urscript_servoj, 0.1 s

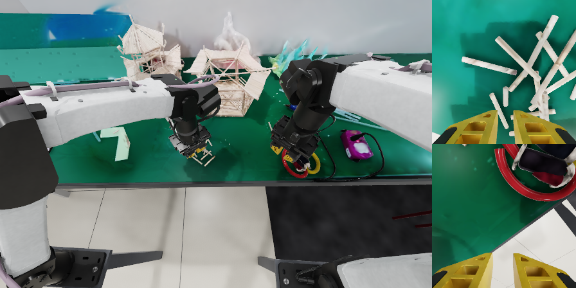R joints 13 96 71 -66 -2 54, 285 -233 103, -1 4 -100, -65 -76 -2, 15. L joints -42 129 101 -63 1 -78, 319 19 34, 0 0 -100, 59 -81 0, 11. Camera 60 -78 528, 50 5 -86, 5 -100 -3
servoj([0.2353, 1.6781, 1.2437, -1.1433, -0.0363, 0.9495]) # right
rq_move(216) # right
servoj([-0.7379, 2.2459, 1.7698, -1.0922, 0.0101, -1.3675]) # left
rq_move(224) # left

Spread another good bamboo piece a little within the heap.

rq_move(218) # right
servoj([-0.7478, 2.2586, 1.7287, -1.0429, 0.0076, -1.3767]) # left
rq_move(226) # left
